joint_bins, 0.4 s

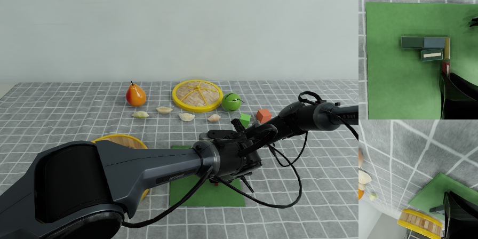R joints 6 117 -66 53 46 33, 381 -130 19, 10 60 -79, -89 -30 -34, 0. L joints -61 126 -97 23 57 -71, 292 -81 24, 33 0 -94, -2 -100 -1, 7. Camera 4 27 507, 73 -1 -68, -1 -100 0

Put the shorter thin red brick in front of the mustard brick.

128 128 128 128 128 128 0 127 128 128 128 128 128 13
